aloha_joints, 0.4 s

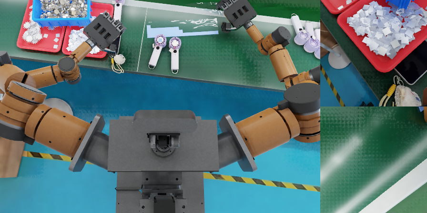R joints 134 -53 -114 -46 -15 -22 45, 689 -363 21, 22 3 -98, -98 4 -22, 81, tips -96 -69 153, -125 -151 153, -101 -171 151, -37 -90 43, -19 -109 35. L joints -105 -43 -46 114 -138 32 -72, 495 240 116, 7 8 -99, 99 -8 7, 63, tips -95 71 152, -112 136 153, -88 155 151, -37 90 42, -19 109 35. Camera -154 20 1358, 23 -1 -97, 0 -100 1
[-1.825, -0.759, -0.806, 1.997, -2.402, 0.565, -1.249, 0.42, -0.095, 0.071, 0.152, -0.112, 0.136, 0.153, -0.088, 0.155, 0.151, -0.037, 0.090, 0.042, -0.019, 0.109, 0.035, 2.336, -0.931, -1.986, -0.802, -0.267, -0.382, 0.789, 0.54, -0.096, -0.069, 0.153, -0.125, -0.151, 0.153, -0.101, -0.171, 0.151, -0.037, -0.090, 0.043, -0.019, -0.109, 0.035]

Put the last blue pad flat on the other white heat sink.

[-1.825, -0.759, -0.806, 1.997, -2.402, 0.565, -1.249, 0.41, -0.094, 0.072, 0.151, -0.112, 0.137, 0.153, -0.088, 0.155, 0.151, -0.037, 0.091, 0.042, -0.019, 0.109, 0.035, 2.294, -0.930, -1.964, -0.846, -0.255, -0.366, 0.770, 0.54, -0.096, -0.072, 0.151, -0.125, -0.151, 0.153, -0.101, -0.171, 0.151, -0.038, -0.091, 0.042, -0.019, -0.109, 0.035]
